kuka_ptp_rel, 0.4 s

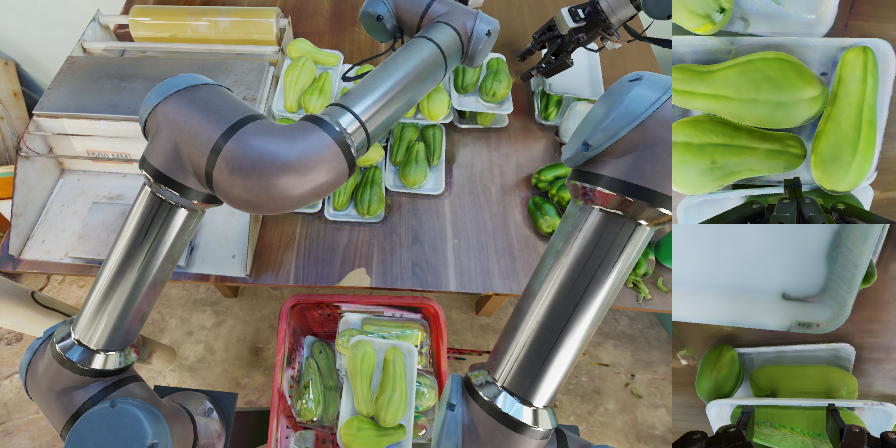R joints 67 -36 44 -82 -57 -116, 816 -342 121, 1 60 -80, -100 2 0, 61. L joints 55 -31 36 -112 -100 53, 806 -161 132, 13 -32 -94, 99 3 13, 0. Camera 74 2 752, 44 8 -89, 9 -100 -5

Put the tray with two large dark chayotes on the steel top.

R: PTP_REL {A1 0.00, A2 0.09, A3 0.36, A4 -0.47, A5 0.00, A6 0.00}
R: GRIP(60.5)
L: PTP_REL {A1 0.12, A2 0.47, A3 -0.54, A4 0.51, A5 -0.33, A6 0.06}
L: GRIP(0.1)
